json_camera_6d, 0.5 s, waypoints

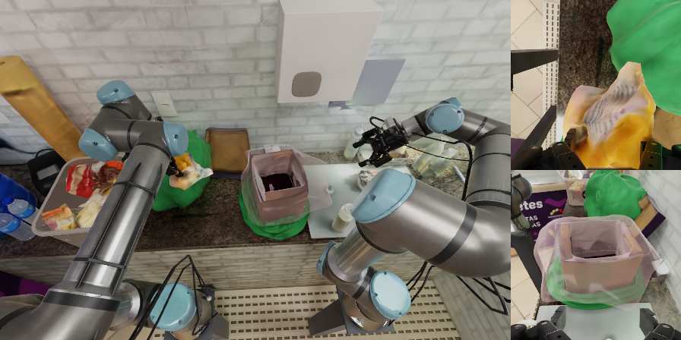R 379 -53 866, -69 42 59, 2 -81 59, 87. L -257 -10 791, 27 57 78, -15 -77 62, 66. Camera 967, -1 -62 -78
{"right": {"position": [0.379, -0.053, 0.866], "rotation": [-0.721, -0.422, -0.549, 0.021, -0.806, 0.591], "gripper": 0.087}, "left": {"position": [-0.257, -0.010, 0.791], "rotation": [-0.951, 0.284, 0.122, -0.152, -0.772, 0.617], "gripper": 0.066}}

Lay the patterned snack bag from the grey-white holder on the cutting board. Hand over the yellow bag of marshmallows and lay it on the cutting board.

{"right": {"position": [0.188, -0.046, 0.824], "rotation": [-0.640, -0.489, -0.592, 0.012, -0.777, 0.629], "gripper": 0.087}, "left": {"position": [-0.134, -0.013, 0.808], "rotation": [-0.936, 0.282, 0.213, -0.091, -0.776, 0.624], "gripper": 0.065}}
